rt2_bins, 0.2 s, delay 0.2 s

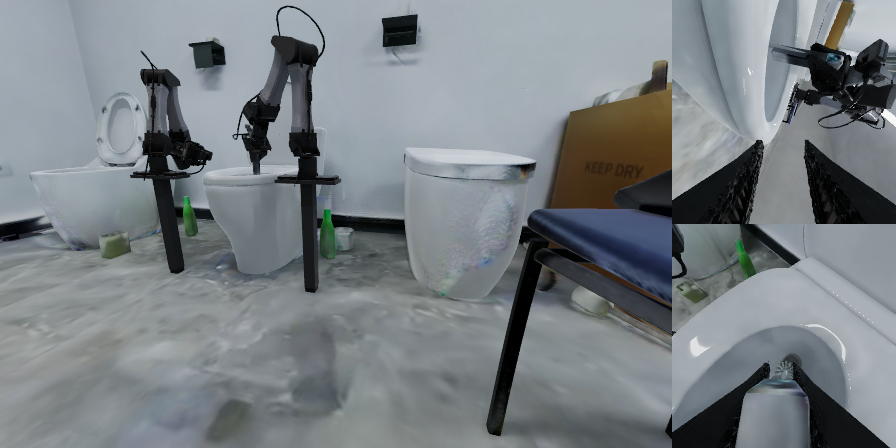R 208 12 471, 46 49 -74, 73 -68 0, 26. L 124 199 477, -13 -96 -25, 19 -28 94, 44. Camera -867 -641 527, 93 25 -28, 26 -97 0

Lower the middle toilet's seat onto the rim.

0 127 127 123 128 129 128 79 128 128 128 128 128 128 134
